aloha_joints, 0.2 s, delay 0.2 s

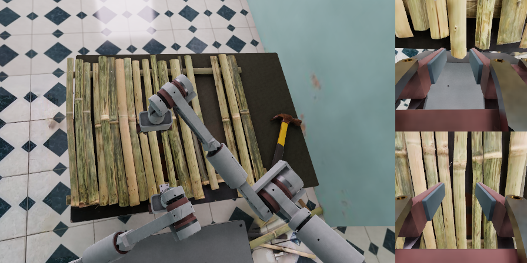R joints 153 -115 -115 -45 5 101 34, 559 57 92, 20 0 -98, 3 -100 0, 47. L joints -102 -105 157 -109 -7 127 -74, 309 44 56, -1 0 -100, 4 -100 0, 36. Camera 256 90 873, 34 -21 -92, -15 -97 17
[-1.782, -1.825, 2.748, -1.900, -0.126, 2.213, -1.292, 0.46, 2.674, -2.001, -2.000, -0.794, 0.094, 1.765, 0.586, 0.61]

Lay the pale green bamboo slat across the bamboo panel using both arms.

[-1.768, -1.802, 2.756, -1.882, -0.111, 2.157, -1.285, 0.47, 2.670, -1.996, -1.997, -0.799, 0.097, 1.769, 0.582, 0.61]
